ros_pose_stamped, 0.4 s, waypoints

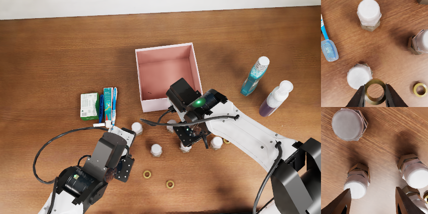R 257 -67 76, 4 2 -100, 49 -87 0, 44. L 201 134 86, 46 -20 -87, -41 -91 0, 20. Camera 18 17 894, 37 0 -93, -4 -100 -2
right_pose: {position: {x: 0.2569, y: -0.0667, z: 0.0765}, orientation: {x: -0.968, y: -0.251, z: -0.020, w: 0.006}}
right_gripper: {position: 0.0438}
left_pose: {position: {x: 0.2013, y: 0.1337, z: 0.0863}, orientation: {x: 0.944, y: -0.204, z: 0.252, w: 0.054}}
left_gripper: {position: 0.0197}

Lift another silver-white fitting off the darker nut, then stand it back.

right_pose: {position: {x: 0.2878, y: -0.1076, z: 0.0849}, orientation: {x: -0.853, y: -0.520, z: -0.035, w: -0.007}}
right_gripper: {position: 0.0444}
left_pose: {position: {x: 0.2013, y: 0.1338, z: 0.0864}, orientation: {x: 0.944, y: -0.204, z: 0.252, w: 0.053}}
left_gripper: {position: 0.0090}
